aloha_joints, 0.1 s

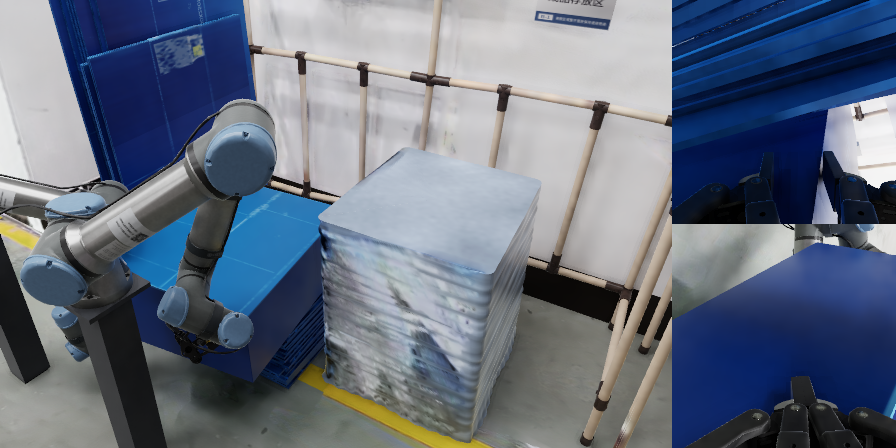R joints -139 -148 -143 -14 137 118, 178 -412 478, 30 78 -55, -9 60 80, 0. L joints -133 -202 -94 -49 -120 27, 347 -16 274, 95 -20 23, 12 94 33, 36. Camera -507 -1305 1463, 70 48 -54, 57 -82 1
[-2.322, -3.527, -1.635, -0.859, -2.094, 0.467, 0.41, -2.428, -2.577, -2.503, -0.246, 2.390, 2.065, 0.00]

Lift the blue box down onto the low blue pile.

[-2.319, -3.533, -1.630, -0.860, -2.091, 0.467, 0.41, -2.430, -2.575, -2.501, -0.249, 2.388, 2.063, 0.00]
